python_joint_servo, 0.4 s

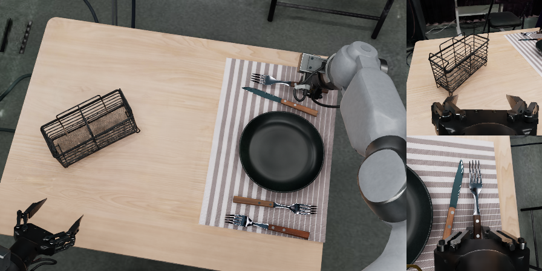R joints 24 77 -110 32 60 1 -44, 723 -159 30, 25 24 -94, 97 -3 25, 13. L joints 120 -71 -70 -136 -27 31 30, 293 327 154, 77 -22 -60, -25 -97 3, 88. Camera 119 -5 1285, 32 5 -95, 16 -99 0
right.servo_j([0.422, 1.338, -1.923, 0.561, 1.042, 0.016, -0.774])
right.gripper.move(0.013)
left.servo_j([2.090, -1.232, -1.218, -2.367, -0.479, 0.536, 0.528])
left.gripper.move(0.088)

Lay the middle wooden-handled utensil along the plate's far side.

right.servo_j([0.392, 1.351, -1.920, 0.521, 1.042, 0.028, -0.775])
right.gripper.move(0.000)
